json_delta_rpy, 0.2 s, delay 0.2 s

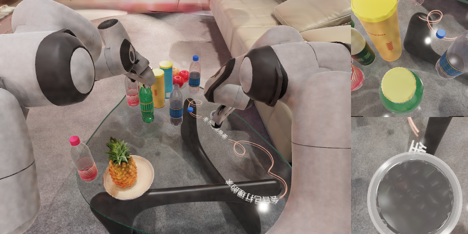R 661 -267 74, 11 13 -98, 72 -70 -1, 78. L 715 106 245, 25 -24 -94, -67 -74 1, 62. Camera -93 9 760, 75 -5 -66, -7 -100 0

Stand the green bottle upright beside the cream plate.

{"right": {"position": {"x": 5.4, "y": 5.6, "z": 0.1}, "grip": 0.99}, "left": {"position": {"x": 3.9, "y": -3.0, "z": -3.4}, "grip": 0.82}}
